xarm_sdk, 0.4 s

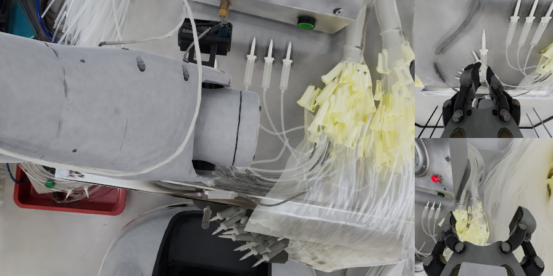R 457 -240 144, 79 12 -60, 17 -98 2, 121. L 352 76 50, 17 1 -99, 6 -100 0, 10. Camera 284 69 763, 3 1 -100, 15 -99 0
right.set_servo_cartesian([456.6, -240.4, 144.4, 177.8, -53.4, 11.7])
right.set_gripper_position(850)
left.set_servo_cartesian([352.3, 75.7, 49.5, 179.9, -9.7, 3.4])
left.set_gripper_position(74)

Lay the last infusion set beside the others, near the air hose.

left.set_servo_cartesian([382.9, 57.1, 39.1, 180.0, -12.6, 1.4])
left.set_gripper_position(28)
